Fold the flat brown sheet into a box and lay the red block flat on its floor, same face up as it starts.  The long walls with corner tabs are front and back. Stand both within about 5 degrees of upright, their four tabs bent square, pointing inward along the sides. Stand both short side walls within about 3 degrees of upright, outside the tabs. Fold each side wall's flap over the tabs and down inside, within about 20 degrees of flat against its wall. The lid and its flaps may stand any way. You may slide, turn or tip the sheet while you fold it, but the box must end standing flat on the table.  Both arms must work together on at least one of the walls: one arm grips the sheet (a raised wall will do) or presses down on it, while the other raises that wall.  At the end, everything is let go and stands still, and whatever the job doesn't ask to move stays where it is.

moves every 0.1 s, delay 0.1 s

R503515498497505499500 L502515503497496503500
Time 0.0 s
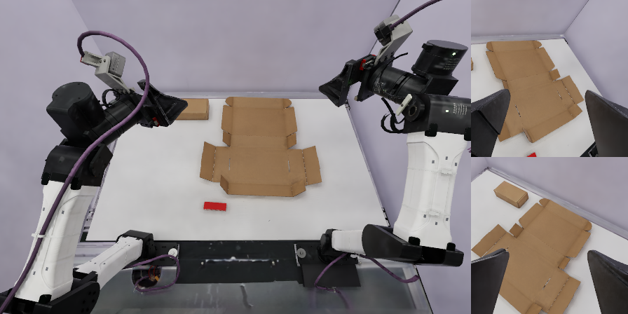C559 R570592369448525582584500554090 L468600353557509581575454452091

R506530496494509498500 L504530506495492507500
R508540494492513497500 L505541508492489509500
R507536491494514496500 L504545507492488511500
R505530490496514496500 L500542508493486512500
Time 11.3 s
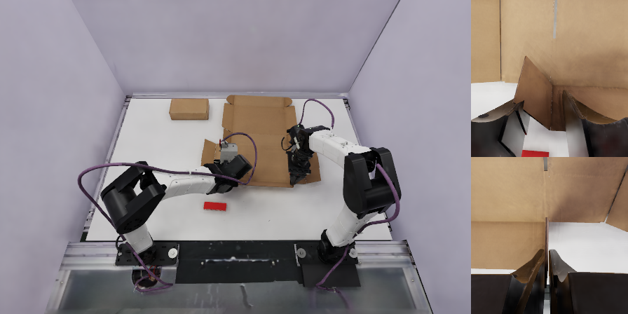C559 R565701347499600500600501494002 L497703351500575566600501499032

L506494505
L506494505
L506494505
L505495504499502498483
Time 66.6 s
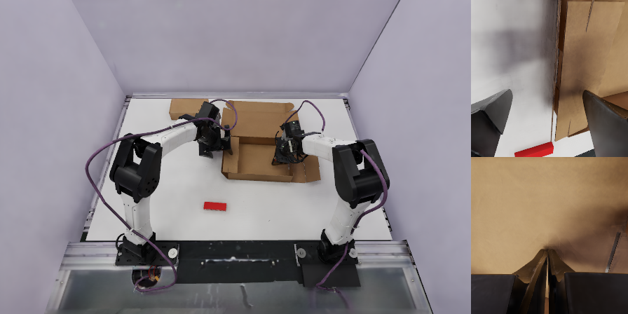C559 R550709373475590536596528497000 L492699375536589527593463499085

R502506496498499498500 L517496502504500493462
R502506496 L521495501503499496467
R502506496 L518498499502498505475
R502506496497500498500 L508505498501496514500
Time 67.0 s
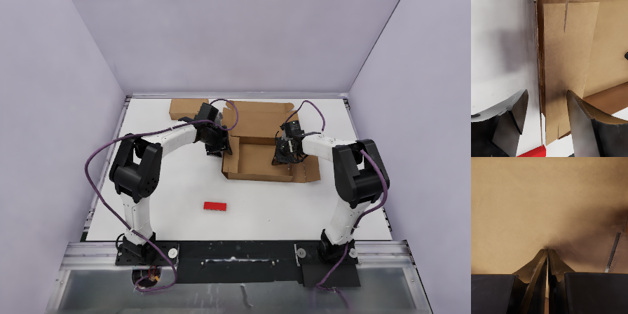C559 R550709373475590536596528497000 L497698376544585528589455496047

R502506496 L507508498501496521500
R502506496 L506514496500496525500
R502505496 L498521495499496528492
R503505496 L491525494499496530492
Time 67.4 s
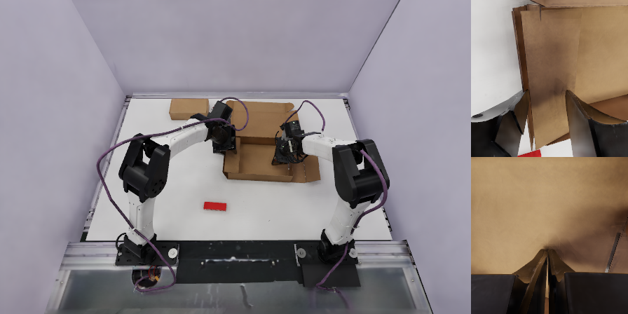C559 R550709373475590536596528497000 L502698377527591532596474494043

R503506496 L495523496499497527500
R503505496 L502519498500499524500
R504491491495500498514 L500513498500499517488
R505477487493500497509 L494509497500499511488
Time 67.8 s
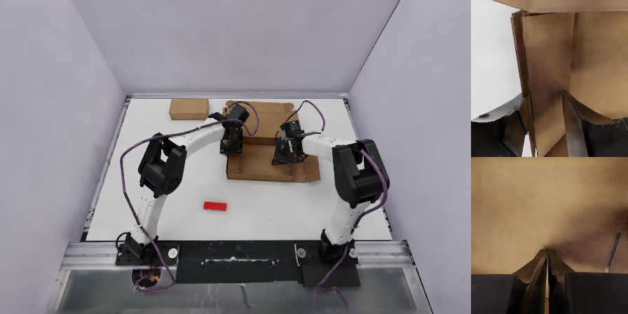C559 R550709373475590536596528497000 L503702377508594533600493494036

R506466483491500497508 L490506497500498506491
R506454485493500496506 L491506497499498503485
R504439494498500498507 L490506497499498503486
R502431501503500499506 L489506496499499503490
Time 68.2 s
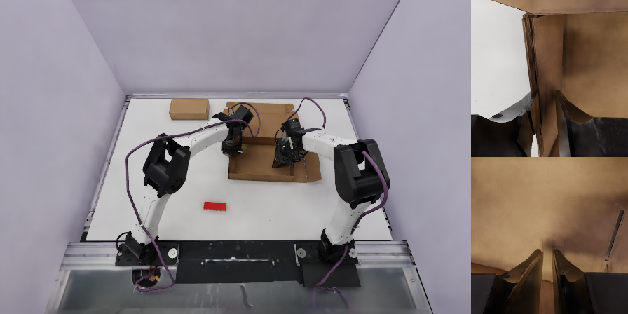C559 R551705369477593527597525495012 L503702377504594533600498494018

R512432505506498502519 L489506496499499503493
R522439504506496503519 L489507496499499503494
R526451502505496504514 L490505497
R533461501504495505521 L491506497500499502494
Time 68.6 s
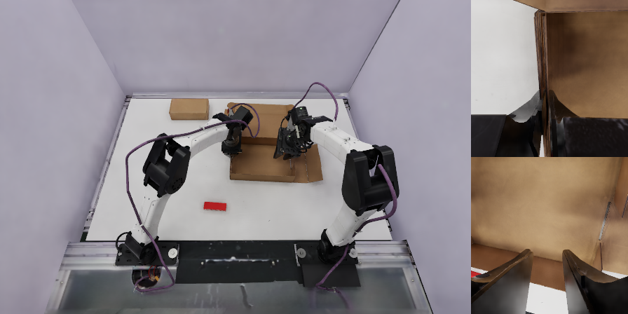C559 R554691371476592530597526497033 L502703377503595532600499494007

R534468499504494505520 L491508497500499502494
R536471499505494506514 L490509497499499502494
R539472501506496505521 L491509497
R538472503507498505520 L491509497499499503494
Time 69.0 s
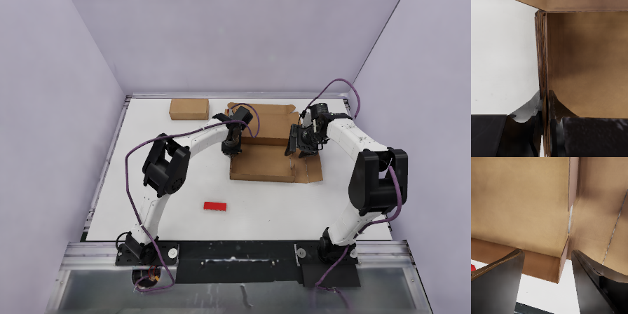C559 R569689372473592530596529497059 L502703377503594533600499494007

R538472504507499504515 L491508497499499503494
R526473503506498503500 L491509497499499503494
R524480503506499503507 L490509497499499503494
R521486503505499503507 L491508497499499503494
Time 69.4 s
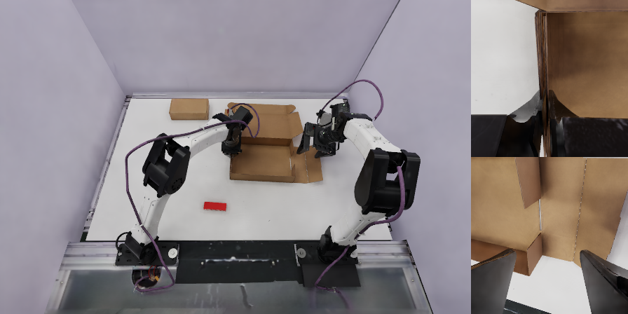C559 R581688373472591532595531495074 L502703377503594533600498494006

R521491502504499503505 L491508497499499503494
R521495502503500503500 L491508497499499503494
R515497502503500502500 L491508497499499503494
R509499501502499502500 L491508497499499503494
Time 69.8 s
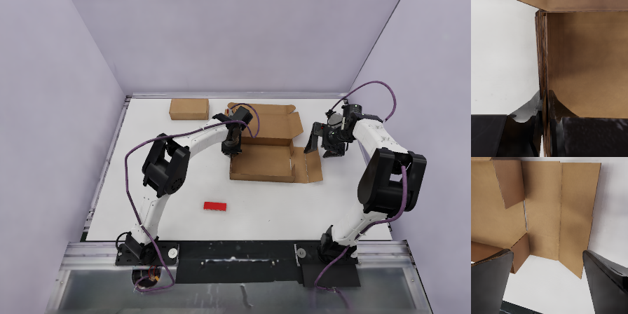C559 R588688373472590534595531495080 L502703377504594533600498494006

R506498501502499502500 L491508497499499503494
R505499501502499503500 L491508497499499503494
R505500501502499503500 L491508497498499503494
R505500501502499503500 L491508497498499503494
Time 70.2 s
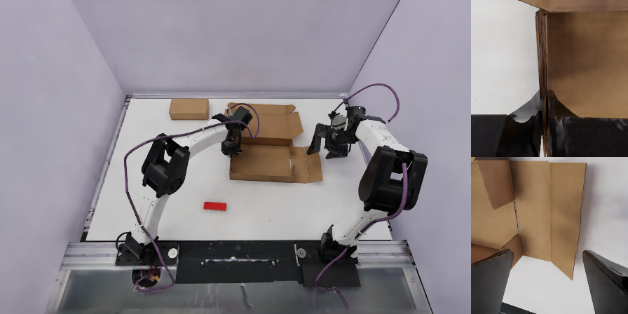C559 R591690373472590534595531495080 L502703377504594533600498494006

R504499501502499502500 L491508497498499503494
R504498502502499502500 L491508497498499503495
R502496501502500502500 L491508497498499503495
R500495502502500502500 L491508497498499503494
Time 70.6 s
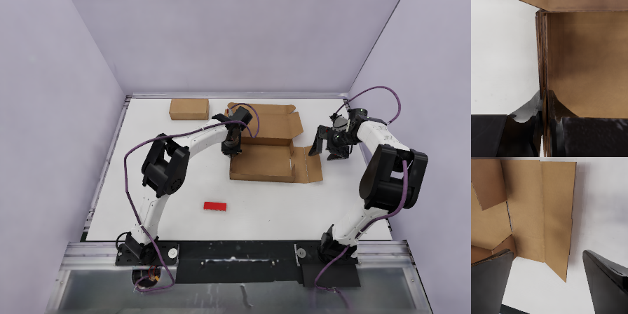C559 R593692372472590533595531495080 L502703377504594533600498494006

R498493501503500502500 L491508497498499503495
R498492502503500502500 L491508497498499503495
R498492502503500502500 L491508497498499503495
R498490502503500502500 L491508497498499503495
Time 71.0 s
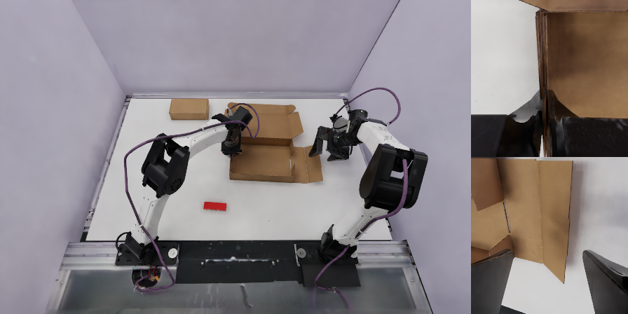C559 R593693372472590533595532494080 L502703377504594533600498494006

R498490503503500502500 L491508497498499503495
R499491502 L491508497498499503495
R499491502 L491508497498499503495
R500492502 L491508497498499503495
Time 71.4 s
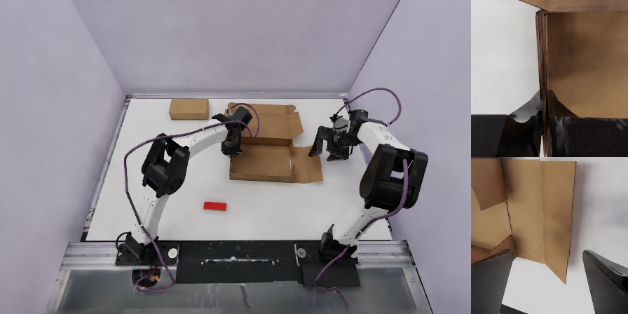C559 R593693372470589533594533495080 L502703377504594533600498494006

R500493502 L491508497498499503495
R500494502 L491508497498499503495
R501497501 L491508497498499503494
L491508497498499503494
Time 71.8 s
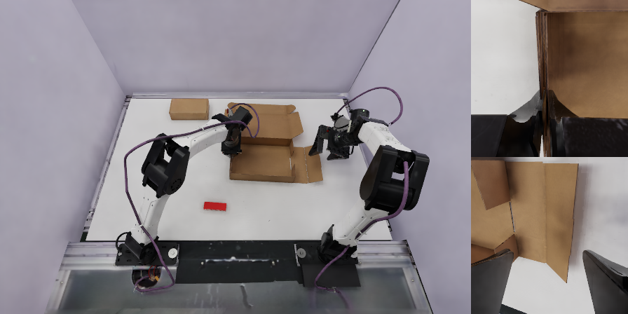C559 R593691373470589535594534496080 L502703377504594533600498494006

L491508497498499503494
L491508497498499503495
R501509502501500500500 L492507497498499503495
R501517503502500499500 L493506497
R502518503 L494506497499499502495
R498523499 L494506498
R496524496 L495505498
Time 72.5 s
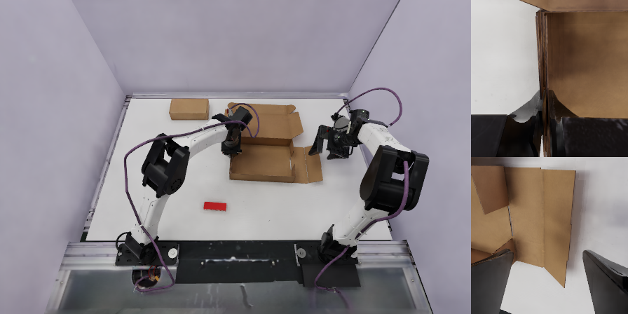C559 R593693374471588538594533496080 L502703377504594533600498494006

R494526495498500500500 L495505498
R493524495497500501500 L495504498
R495520496497501501500 L495504498
R494520496497501501500 L495505498
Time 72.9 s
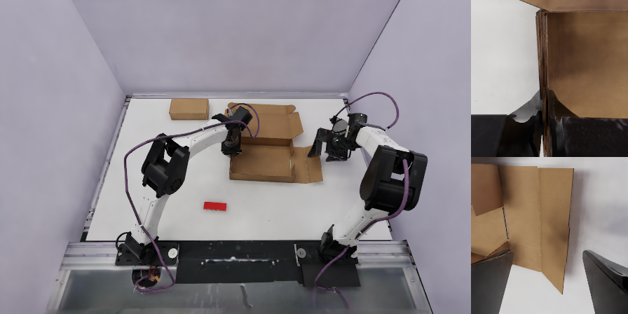C559 R593696373471588538594533497080 L502703377504594533600498494006

R493523494496500501500 L495504498
R492525493495500501500 L495504498
R491525493495500501500 L495504498
R491524494495500501500 L495504498
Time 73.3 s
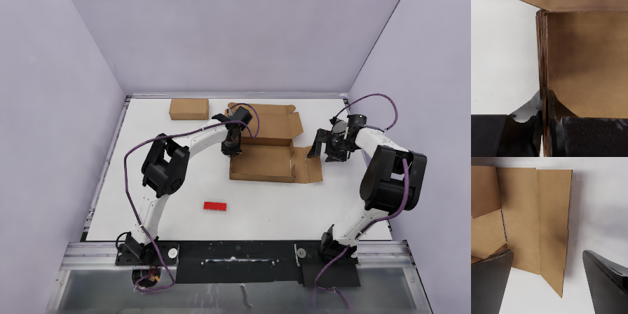C559 R593697373471587539594533496080 L502703377504594533600498494006

R491523493495499501500 L495504498
R492520494495499501500 L495504498
R493519494495499500500 L495505498
R493519493495499501500 L495504498
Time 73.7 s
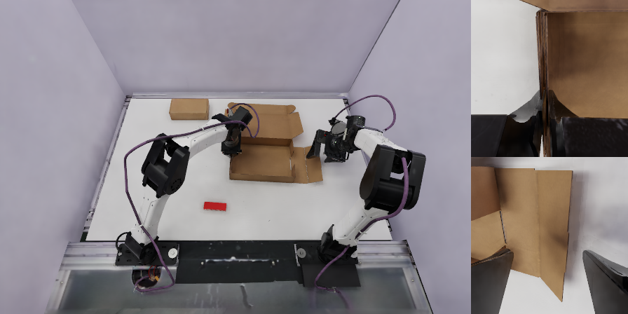C559 R593698373471587539594533496080 L502703377504594533600498494006

R493518493495499501500 L495504498
R494517493495500500500 L495504498
R497510495497500500500 L495504498
R499503499 L495504498
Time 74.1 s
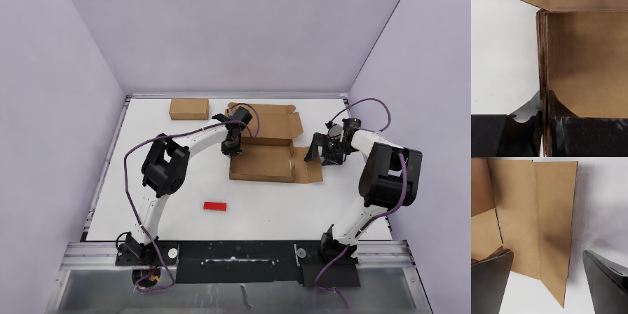C559 R591703372469588535594534495080 L502703377504594533600498494006

R502500501 L495504498
R502499501 L495504498
R502500500 L496504498
L496504498
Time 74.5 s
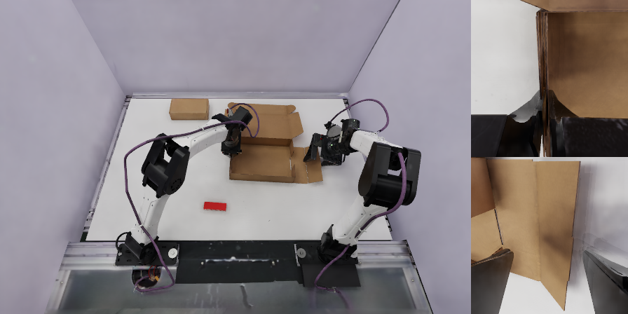C559 R590703372470588535594534495080 L502703377504594533600498494006

L496504498
L496504498
L496504498
R498498500499501500481 L496504498
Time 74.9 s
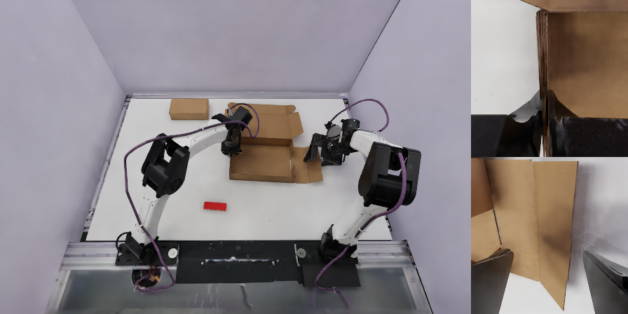C559 R591703372470589535594534495080 L502703377504594533600498494006

R495497500499501500481 L496504498
R492495500499501500467 L496504498
R489494500500500500480 L496504498
R490494500500500500466 L496504498
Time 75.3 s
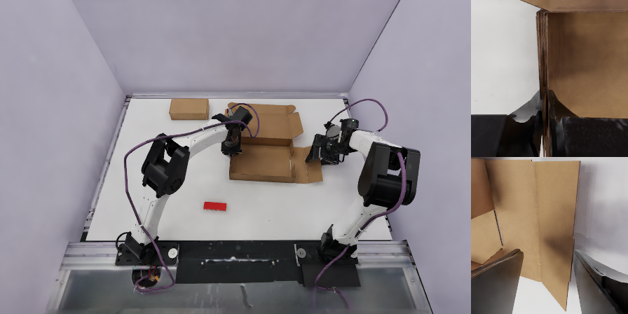C559 R590703372471589535594533494050 L502703377504594533600498494006

R492493500501499500479 L496504498
R494493500501500500470 L496504498
R496493500501500500483 L496504498
R497493500501500500489 L496504498
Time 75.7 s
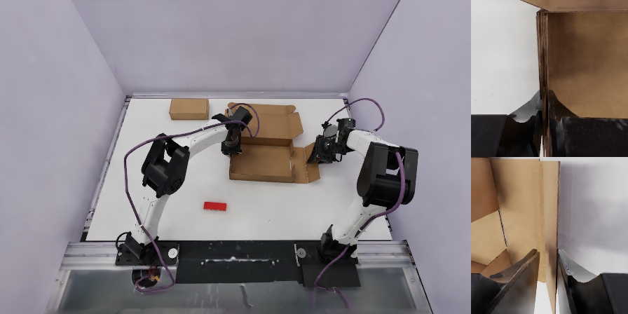C559 R588703372471589534594533494011 L502703377504594533600498494006

R498493500 L496504498
R498493500 L496504498
R498493500 L496504498
R498493500 L496504498
R499493500501499500496 L496504498
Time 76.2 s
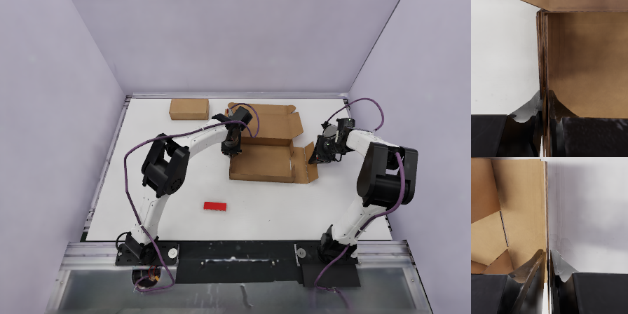C559 R588703372471589534594533494004 L502703377504594533600498494006

R499496499 L496504498
R500498499 L496504498
L496504498
L496504498
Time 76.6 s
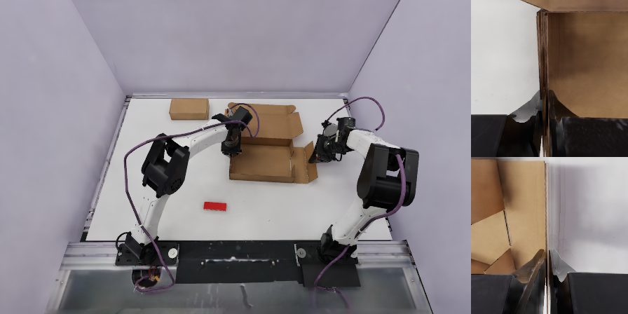C559 R587702372471589535594533495002 L502703377504594533600498494006

R497494499499501493499 L496504498
R495488498498501485499 L496504498
R493483498498502478499 L496504498
R493480498497503474499 L496504498
R493481498497503473499 L496504498
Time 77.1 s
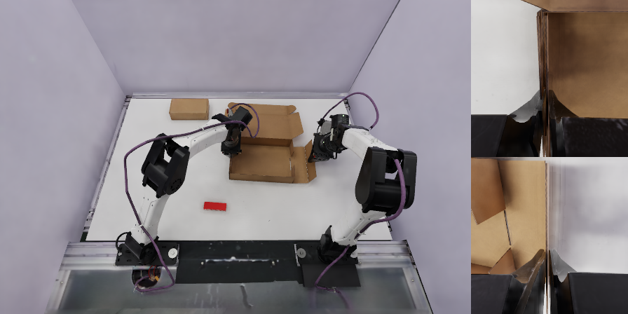C559 R585698372487593535599516495002 L502703377503594534600499494006

R493483498497504473499 L497504498
R492485498497504473499 L497504498
R492485498497504473499 L497504498
R490488499497503476499 L497504498
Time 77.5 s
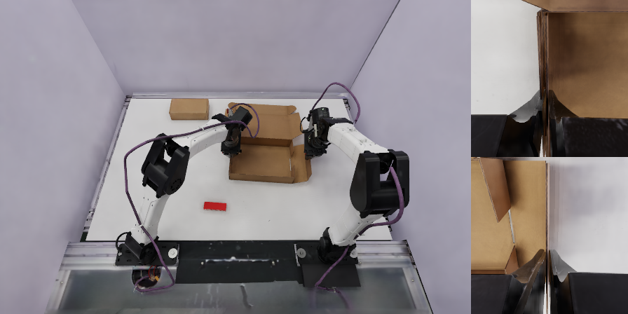C559 R580692372508594534600494495002 L502703377503594534600499494006

R491493500497502479499 L497504498
R494500500497502481499 L497504498
R500504500497502485499 L497504498
R501504501497501487499 L497504498
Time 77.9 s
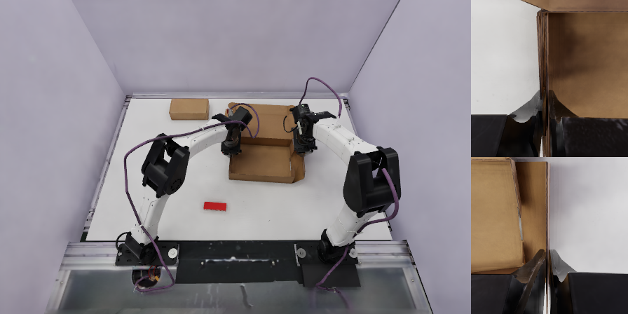C559 R574688372523591534597477495002 L502703377503594534600499494006

R500504501497501489499 L497504498
R498503502497500489499 L497504498
R497504502497500489499 L497504498
R497505502497500489499 L497504498
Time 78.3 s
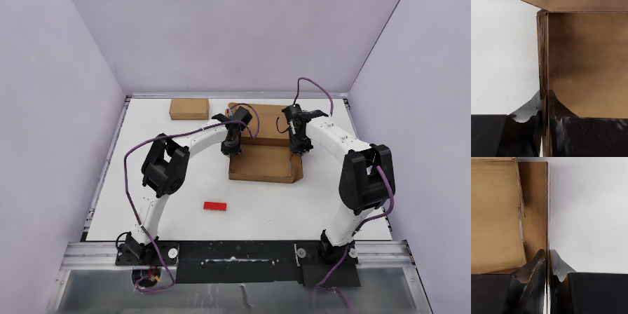C559 R573687372530589534595470495002 L502703377503594534600499494006

R497505502497500489499 L497504498
R499506502498500491499 L497504498
R501506502498500493499 L497504498
R503506502498500494499 L497504498
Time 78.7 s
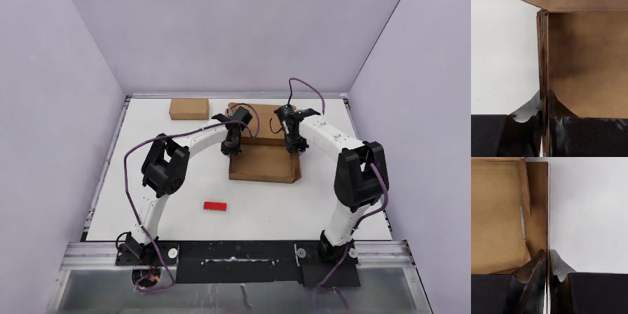C559 R570687372535588533593465495002 L502703377503594534600499494006

R503506502498500495499 L497504498
R503506502498500495499 L497504498
R503506502498500495499 L497504498
R503505502498500496499 L497504498
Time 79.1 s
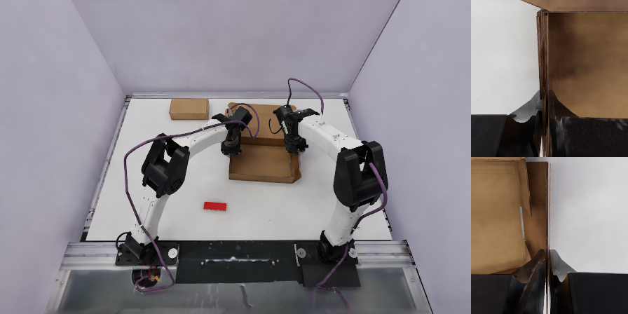C559 R570687373537587533593462495002 L502703377503594534600499494006

R503505501498500497499 L497504498
R502504501 L497504498
R500502501 L497504498
R499502501 L497504498
